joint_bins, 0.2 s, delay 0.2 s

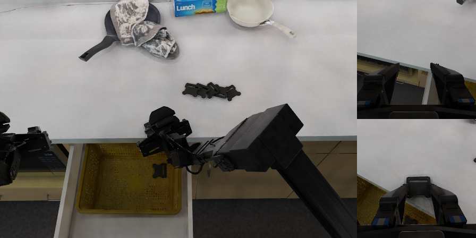R joints 49 59 5 31 -33 -18, 440 96 17, 74 38 -56, 47 -88 2, 39. L joints 23 24 57 11 -46 -3, 370 417 123, 78 19 -59, 23 -97 0, 58. Camera -15 15 845, 50 1 -87, -1 -100 -2

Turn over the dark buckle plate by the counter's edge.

128 127 128 128 128 128 104 128 128 128 128 128 128 224
